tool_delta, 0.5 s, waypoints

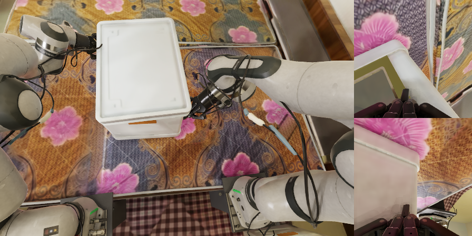R 89 742 304, -60 72 -35, 54 4 -84, 0. L -325 745 679, 61 71 35, 9 -51 86, 0. Camera 925, 6 93 37, 100 -7 0

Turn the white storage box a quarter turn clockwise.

R454504517501493517501 L477538519495495510501
